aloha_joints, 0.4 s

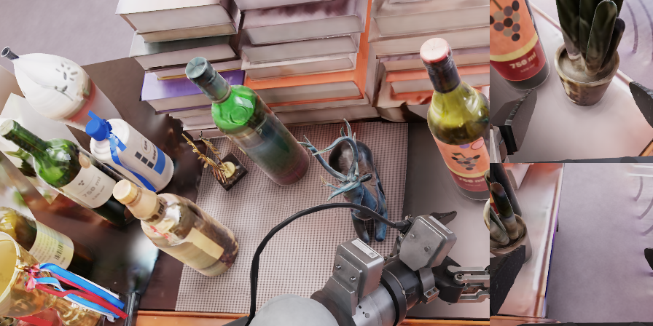R joints -93 72 28 113 13 -27 1, 409 -226 151, 78 9 -62, 14 -99 4, 100. L joints 53 -67 31 -92 -34 22 -23, 430 -72 85, 64 -42 -65, -55 -83 0, 81. Camera 155 -212 859, 37 50 -78, 22 -87 -45
[0.919, -1.166, 0.533, -1.606, -0.598, 0.378, -0.409, 0.80, -1.628, 1.259, 0.496, 1.980, 0.235, -0.467, 0.018, 1.00]

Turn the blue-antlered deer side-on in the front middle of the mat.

[1.029, -0.841, 0.531, -1.629, -0.571, -0.024, -0.175, 0.67, -1.628, 1.259, 0.496, 1.980, 0.235, -0.467, 0.018, 1.00]
